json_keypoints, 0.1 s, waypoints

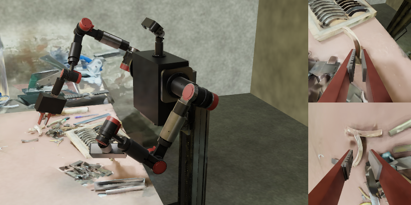R 579 -309 59, 42 -14 -90, -89 -27 -38, 28. L 375 191 49, -35 -68 -64, -89 45 0, 9. Base. Head -9 49. Camera 828 1533 814, -41 -84 -34, -90 44 0
{"right": {"points": [528.5, -292.6, 166.3, 600.4, -302.4, 67.7, 558.2, -315.2, 49.7]}, "left": {"points": [416.0, 273.2, 126.3, 361.6, 197.6, 49.2, 387.6, 184.6, 49.2]}, "base": [0.0, 0.0, 0.000], "head": [-0.148, 0.849]}

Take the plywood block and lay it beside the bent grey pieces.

{"right": {"points": [533.1, -290.6, 156.6, 604.4, -300.6, 57.8, 563.3, -313.0, 40.3]}, "left": {"points": [415.7, 273.2, 118.0, 365.8, 196.1, 40.2, 383.7, 187.3, 40.0]}, "head": [-0.148, 0.847]}
